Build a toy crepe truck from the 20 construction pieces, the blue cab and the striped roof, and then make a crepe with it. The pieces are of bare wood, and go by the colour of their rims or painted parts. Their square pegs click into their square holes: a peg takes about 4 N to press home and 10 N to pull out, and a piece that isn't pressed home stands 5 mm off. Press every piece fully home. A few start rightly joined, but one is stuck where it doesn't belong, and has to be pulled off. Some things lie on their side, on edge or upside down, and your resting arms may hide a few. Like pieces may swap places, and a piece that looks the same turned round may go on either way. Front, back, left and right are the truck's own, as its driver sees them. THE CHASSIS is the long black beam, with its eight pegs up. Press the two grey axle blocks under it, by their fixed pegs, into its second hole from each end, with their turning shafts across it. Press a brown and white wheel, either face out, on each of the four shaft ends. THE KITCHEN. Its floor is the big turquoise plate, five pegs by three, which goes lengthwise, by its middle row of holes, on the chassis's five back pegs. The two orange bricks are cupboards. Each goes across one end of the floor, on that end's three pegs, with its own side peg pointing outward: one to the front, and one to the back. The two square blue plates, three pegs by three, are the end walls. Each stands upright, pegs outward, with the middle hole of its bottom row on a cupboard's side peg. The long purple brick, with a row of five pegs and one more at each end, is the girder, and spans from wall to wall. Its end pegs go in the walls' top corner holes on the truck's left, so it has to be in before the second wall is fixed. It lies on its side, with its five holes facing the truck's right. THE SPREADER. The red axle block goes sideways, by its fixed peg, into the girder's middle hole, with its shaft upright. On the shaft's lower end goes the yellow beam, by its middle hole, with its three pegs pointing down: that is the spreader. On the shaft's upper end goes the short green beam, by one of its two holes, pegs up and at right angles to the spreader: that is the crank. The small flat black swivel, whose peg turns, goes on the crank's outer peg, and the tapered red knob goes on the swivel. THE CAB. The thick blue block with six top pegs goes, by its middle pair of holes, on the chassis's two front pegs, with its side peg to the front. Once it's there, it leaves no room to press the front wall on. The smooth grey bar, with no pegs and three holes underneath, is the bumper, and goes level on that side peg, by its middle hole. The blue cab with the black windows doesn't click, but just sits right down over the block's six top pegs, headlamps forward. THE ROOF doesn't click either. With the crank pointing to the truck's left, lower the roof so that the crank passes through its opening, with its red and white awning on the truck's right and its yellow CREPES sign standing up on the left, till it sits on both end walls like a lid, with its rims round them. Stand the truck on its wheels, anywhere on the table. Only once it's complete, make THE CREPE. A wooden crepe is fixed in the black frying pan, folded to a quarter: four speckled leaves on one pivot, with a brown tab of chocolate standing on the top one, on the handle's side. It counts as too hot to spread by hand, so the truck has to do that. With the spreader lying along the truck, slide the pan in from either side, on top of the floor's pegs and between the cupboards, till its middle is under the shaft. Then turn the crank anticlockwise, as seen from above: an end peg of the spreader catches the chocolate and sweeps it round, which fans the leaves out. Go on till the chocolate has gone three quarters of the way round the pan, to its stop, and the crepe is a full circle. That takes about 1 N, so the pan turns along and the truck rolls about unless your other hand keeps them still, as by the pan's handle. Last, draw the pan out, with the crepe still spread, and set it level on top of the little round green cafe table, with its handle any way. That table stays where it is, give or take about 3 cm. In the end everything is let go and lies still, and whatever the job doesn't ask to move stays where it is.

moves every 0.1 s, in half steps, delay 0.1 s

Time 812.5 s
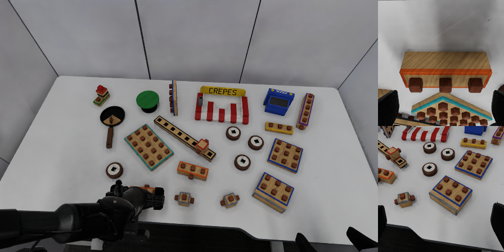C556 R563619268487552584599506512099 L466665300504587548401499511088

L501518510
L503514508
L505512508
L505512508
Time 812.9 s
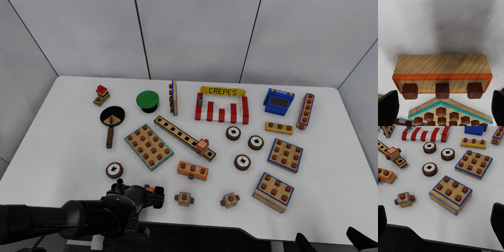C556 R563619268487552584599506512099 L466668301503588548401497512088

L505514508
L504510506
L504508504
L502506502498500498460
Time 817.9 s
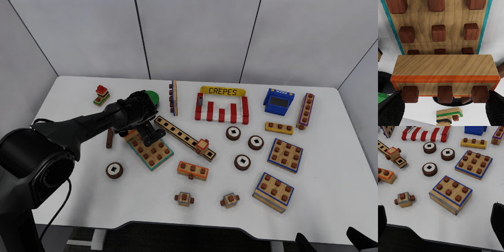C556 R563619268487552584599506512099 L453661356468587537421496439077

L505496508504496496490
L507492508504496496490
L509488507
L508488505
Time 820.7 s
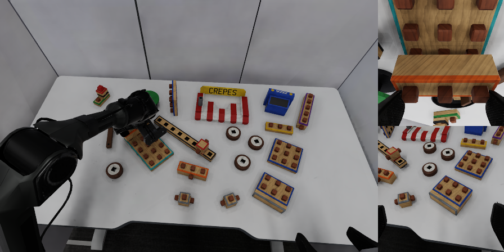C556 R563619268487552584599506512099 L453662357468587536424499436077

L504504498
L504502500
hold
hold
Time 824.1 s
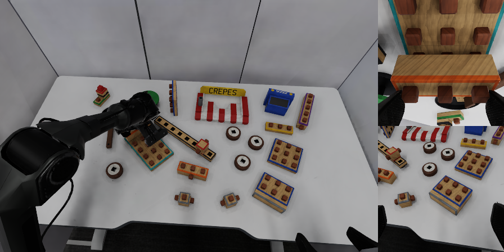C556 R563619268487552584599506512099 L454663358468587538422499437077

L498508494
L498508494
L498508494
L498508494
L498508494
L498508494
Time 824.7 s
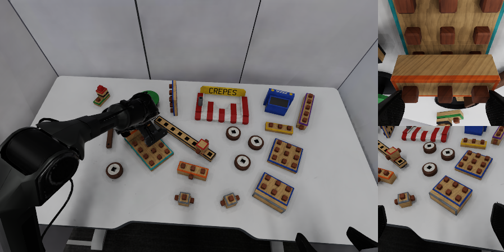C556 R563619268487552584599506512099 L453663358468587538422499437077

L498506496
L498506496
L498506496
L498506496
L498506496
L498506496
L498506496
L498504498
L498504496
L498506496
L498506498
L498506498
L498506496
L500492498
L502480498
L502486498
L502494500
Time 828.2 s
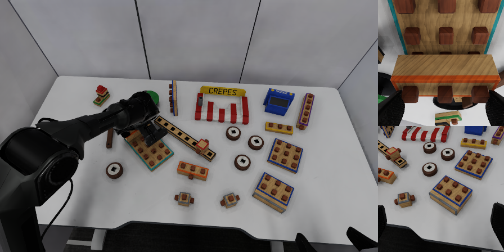C556 R563619268487552584599506512099 L453663357468587536423498436077

hold
L500498496
L500496494
L500500494
L497506492
L497510492
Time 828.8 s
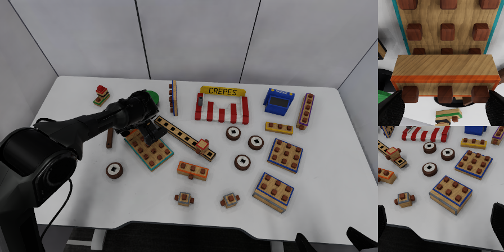C556 R563619268487552584599506512099 L453661357468587537423499437077

L500510494
L502510494
L500512496
L500514496
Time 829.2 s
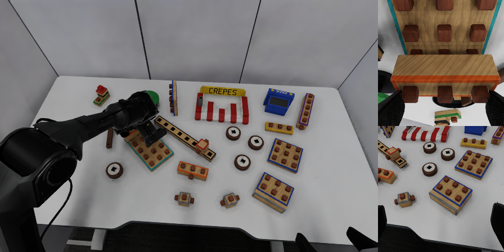C556 R563619268487552584599506512099 L453662357468587537423498437077

L502516496
L500514494
L500514494
L500514494
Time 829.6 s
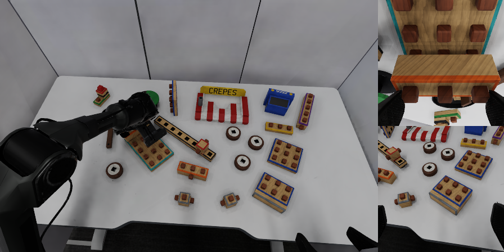C556 R563619268487552584599506512099 L453662357468587537423498436077

L502514494
L500512494
L500512496
L502508498
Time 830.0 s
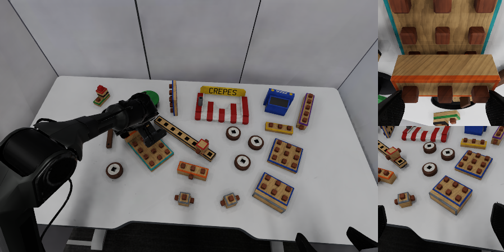C556 R563619268487552584599506512099 L453663356468587537423498436077

L502506498
L502506498
L500506498
L502506498
L502506498
L502504498
L502504498
L502504498
L502504498
L500504498
L500504498
L502504498
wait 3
L500492498
L500480498
L500486500
L500492502
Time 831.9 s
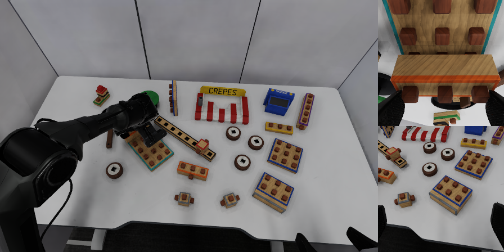C556 R563619268487552584599506512099 L453663356468587537423498436077

L498492502
L498492502
L498492502
L498492502
L498492502
L498492502
L498492502
L498492502
L498492502
L500492502
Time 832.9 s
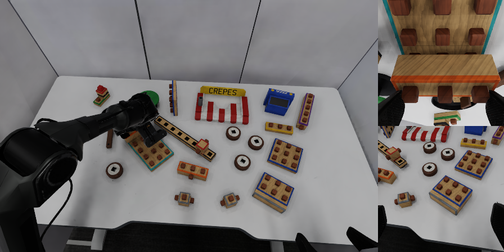C556 R563619268487552584599506512099 L453663356468587537422498437077

L498494502
L498494502
L498494502
L498494502
L498494502
L498494502
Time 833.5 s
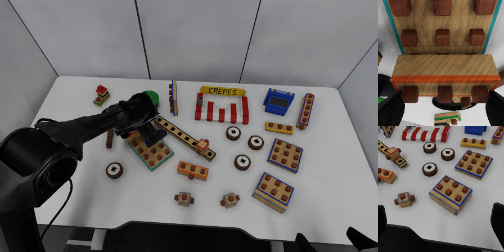C556 R563619268487552584599506512099 L453663356468587537422498437077

L500496500
L500496500
L500496502
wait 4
L502498500
L502498500
L502500500
hold
L502504500
L502504500
L502506500
L502508500
L502510500
L502512500
L502512500
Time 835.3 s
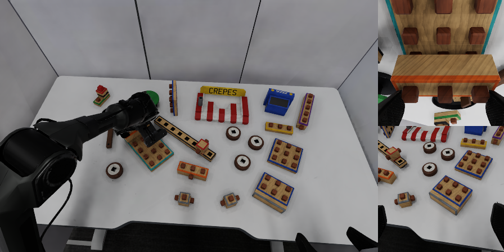C556 R563619268487552584599506512099 L453662356468587537423498437077

L502512500
L502512500
L502512500
L502512500
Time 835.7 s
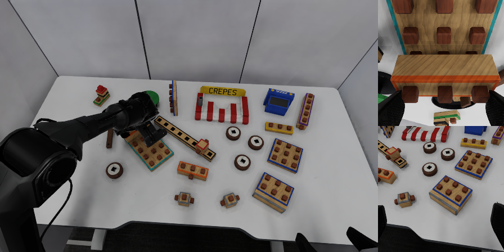C556 R563619268487552584599506512099 L453662356468587537423499436077

L500510498
L500508498
L500506498
L500506496
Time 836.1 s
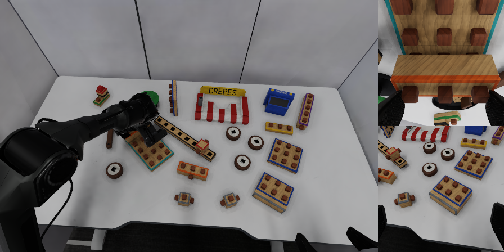C556 R563619268487552584599506512099 L453663357468587537423499437077

hold
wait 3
L500502500
L498504502496498500490
L499528492492496499490
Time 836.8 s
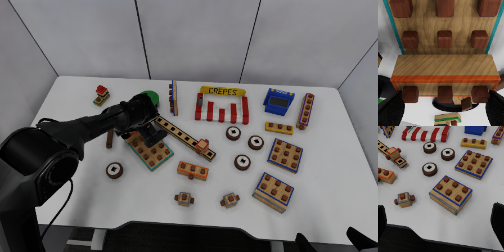C556 R563619268487552584599506512099 L453664356468587537423499437077

L501552482486494497490
L502566472482492495490
L501582462478492496490
L499580460478490496490
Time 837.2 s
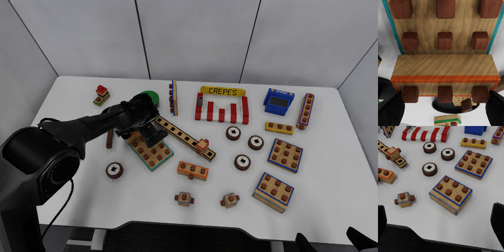C556 R563619268487552584599506512099 L453664356468588536423498436077

L499578460478492498490
L499576462478492498490
L499576462478490498490
L497534482492496501490
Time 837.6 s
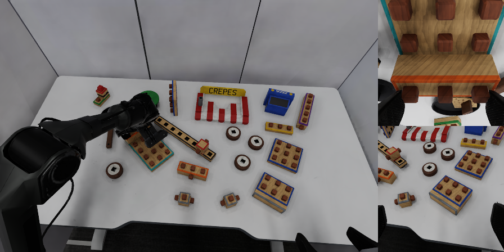C556 R563619268487552584599506512099 L453665356468588535423498436077

L494490504504500504490
L494494504502504504490
L494500500
L496500502
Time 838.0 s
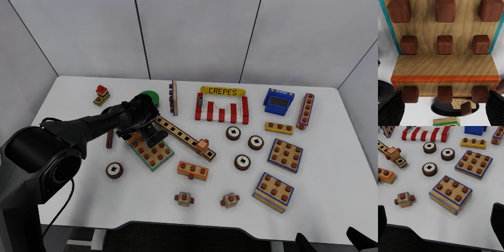C556 R563619268487552584599506512099 L453666356468588535424498436077

L496500500
L496502500
L496500500
L496500500
L496500500
L496492500
L494482500
L490468501
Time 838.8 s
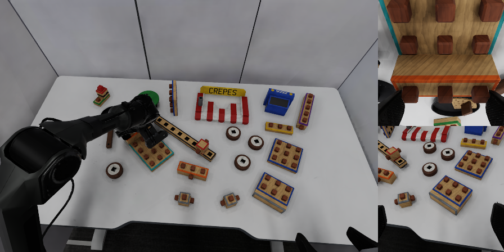C556 R563619268487552584599506512099 L453666356468588536423498436077

L486456499500498500490
L472444496502494500490
L460438497504490498490
L441440492504488498490
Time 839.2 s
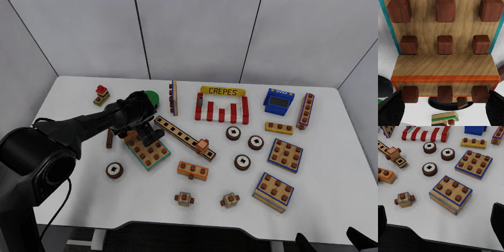C556 R563619268487552584599506512099 L450662356467588535423496437077

L427446489504488498490
L437458489502490498490
L433466489502488498490
L429472489504488498490
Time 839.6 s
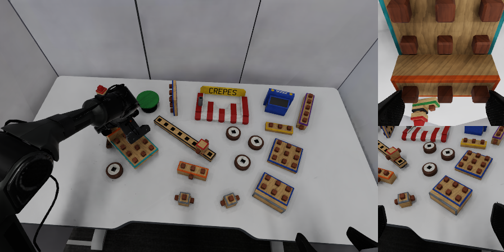C556 R563619268487552584599506512099 L439656354465588533426496433077

L423474488504488498490
L419476490506488498490
L417478492506490498490
L419480492508490497490
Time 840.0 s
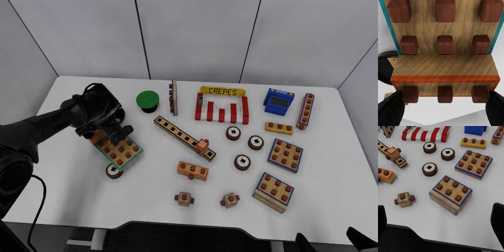C556 R563619268487552584599506512099 L426655350462588529431494428077

L417484492508490497490
L417486492508490499490
L417488494506490500490
L417496496506490500490
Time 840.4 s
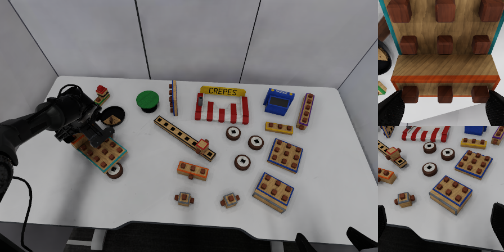C556 R563619268487552584599506512099 L412655347461588527436495423077

L421502496506492502490
L438502499508494501490
L450506502508494501490
L462508503508496499490
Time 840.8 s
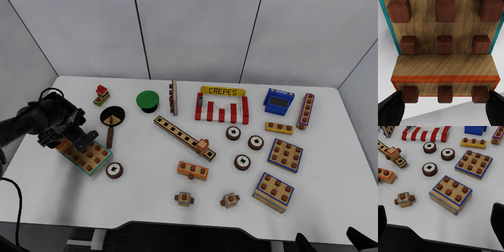C556 R563619268487552584599506512099 L400658345459588525440495420077

L468510504508496499490
L476514506506496500490
L484516507504496500490
L490514507
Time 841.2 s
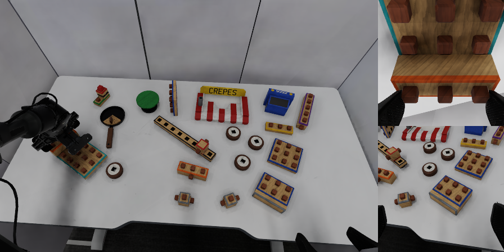C556 R563619268487552584599506512099 L395661344459587526441496419077

L492512507
L492510507
L494510506
L494510506
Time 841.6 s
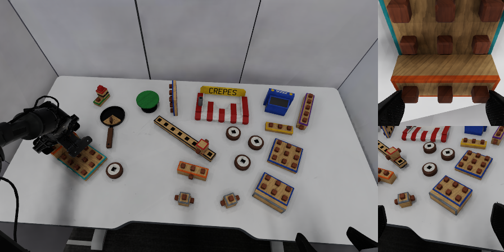C556 R563619268487552584599506512099 L394664344459588526441496419077

L495508508
L497502508
L496502506
L496502506
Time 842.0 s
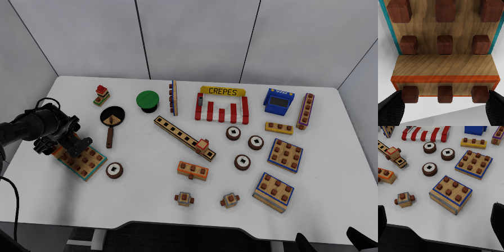C556 R563619268487552584599506512099 L394665344459587526441496420077

L496502506
L496502506
L496502504
L496502504
L498502504
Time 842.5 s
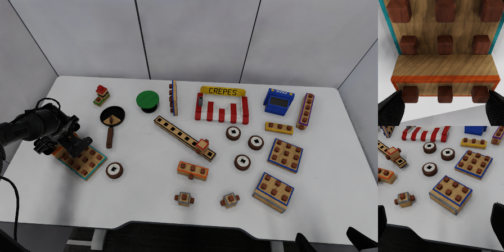C556 R563619268487552584599506512099 L393665344459587527442497419077

hold
hold
hold
hold
L502500500500500500514
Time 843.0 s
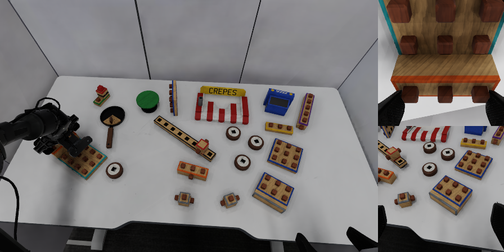C556 R563619268487552584599506512099 L393665345459587527442498418077

L502500500500500500512
L500500500500500500510
hold
hold
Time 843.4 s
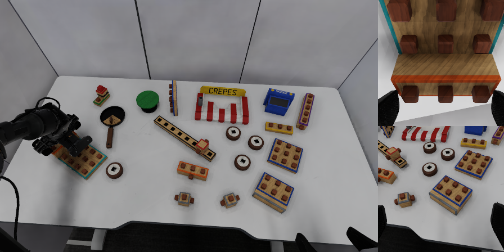C556 R563619268487552584599506512099 L393665345459587527442498418088

hold
L508492495
L514486493
L521476490500504500500
L531468488
L545464485500510500500
L555466480500514500500
L573474478500520500500
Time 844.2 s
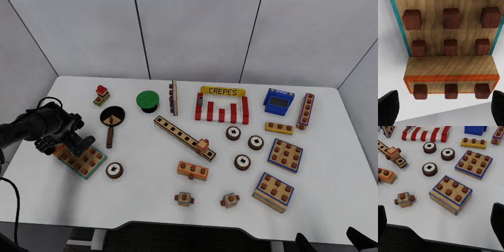C556 R563619268487552584599506512099 L398662344460587529439498421088

L582480476500526500500
L567484479500520500500
L566486477502522500500
L572486475502524500500
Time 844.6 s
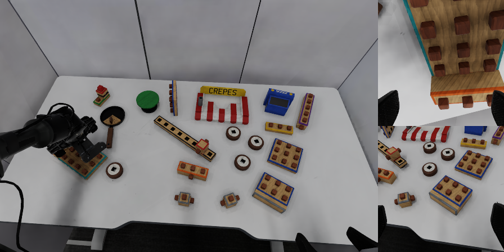C556 R563619268487552584599506512099 L410661341464588533430498429088

L580486472502528500500
L584486476504530500500
L587488477504532500500
L587488479504530500500
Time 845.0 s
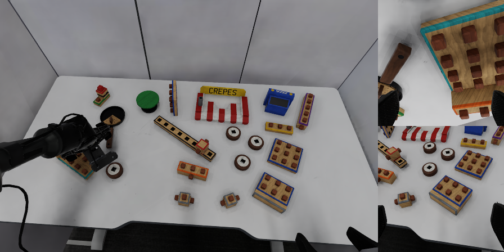C556 R563619268487552584599506512099 L422661337469588537420497441088

L589488479504530500500
L589486477504530498500
L585486478504530498500
L586486475504530498500
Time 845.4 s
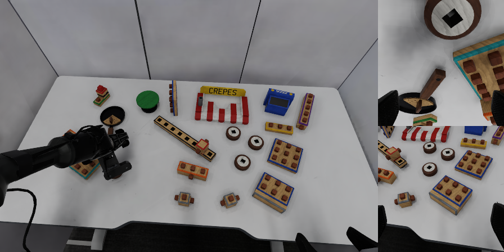C556 R563619268487552584599506512099 L436661333476588542411497455088

L586488475504532498500
L586488473504530500500
L586488475502530498500
L589490477502530498500
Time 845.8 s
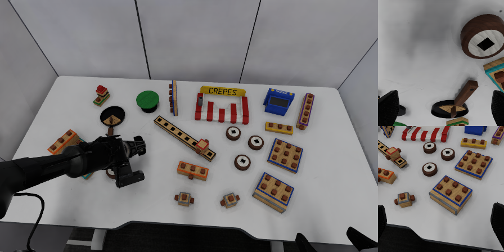C556 R563619268487552584599506512099 L450661329484588545404497472088

L587490481502532498500
L589492477502532498500
L590494475502532500500
L590494473502530498500
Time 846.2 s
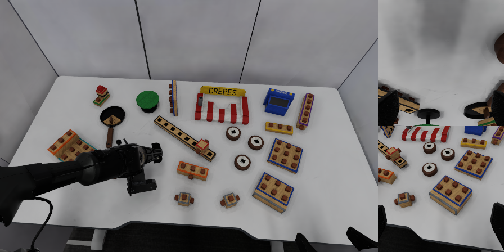C556 R563619268487552584599506512099 L464660326492587548401497488088

L590492475500532498500
L593492477500532498500
L591492477500532500500
L592494475500530498500
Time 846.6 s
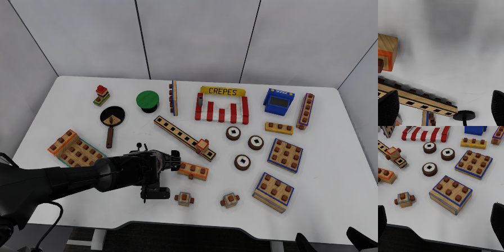C556 R563619268487552584599506512099 L478660323500587549400497506088

L586494473500530498500
L571494479500524498500
L561496481500522498500
L555496484500518498500
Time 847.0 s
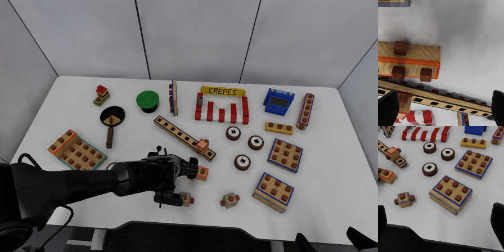C556 R563619268487552584599506512099 L490661319507588548402497520088

L549498484500516498500
L541500489500512498500
L533502491500510498500
L528504494502508498500
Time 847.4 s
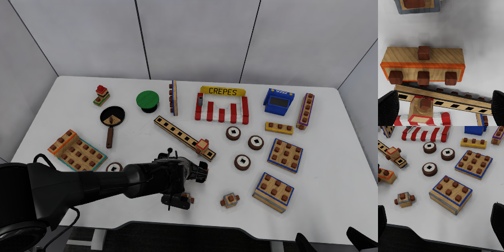C556 R563619268487552584599506512099 L496662318511588547404497528088

L524502496502508498500
L522502498502506496500
L520502500502506496500
L518502501
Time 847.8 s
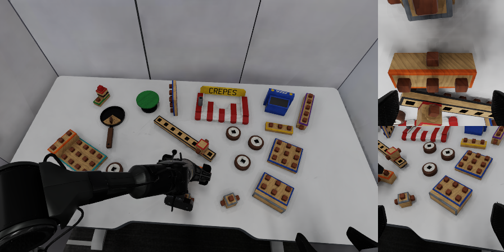C556 R563619268487552584599506512099 L499665317512588546405497531088

L516498503
L512494501
L510490501
L508490499
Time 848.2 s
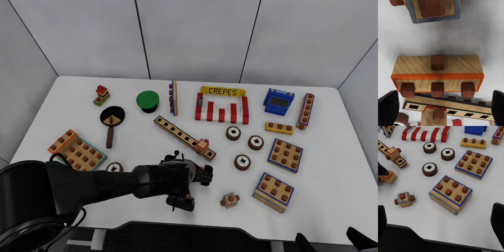C556 R563619268487552584599506512099 L500666318513588546405497532088

L508490499
L508488499
L506490500
L504492500
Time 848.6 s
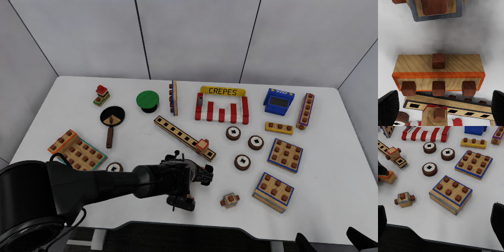C556 R563619268487552584599506512099 L500666318513588546405498532088

L502494500
L502494500
L502494500
L502494500
L500496500
hold
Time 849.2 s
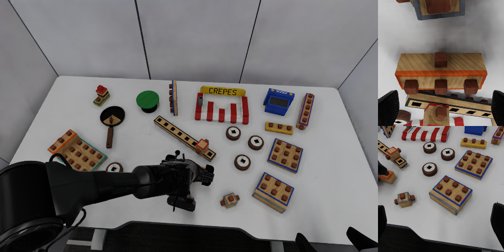C556 R563619268487552584599506512099 L501666318514588546405498533088

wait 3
L504506504
L508512505
L509518507
L507524510
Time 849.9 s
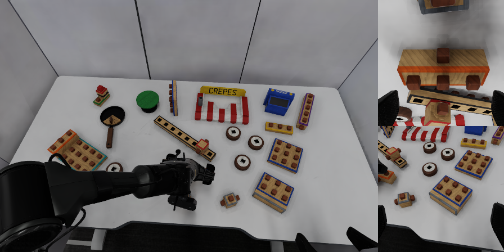C556 R563619268487552584599506512099 L502665318515587547405499533088

L503528510
L501528510
L497526512
L497522510
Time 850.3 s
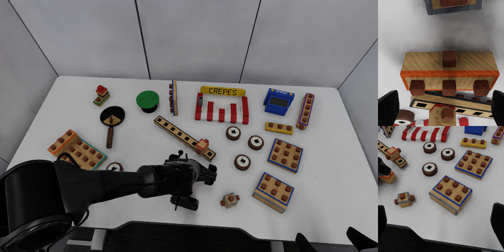C556 R563619268487552584599506512099 L503667319516587547406499534088

L497520510
L495516508498498502460
L494514506498498502460
L494514504498498502460
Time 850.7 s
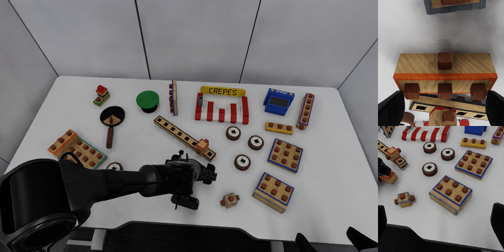C556 R563619268487552584599506512099 L504668319516587547406499534077

L494514504498498502460
L494514504498498502460
L494514504
L494512502
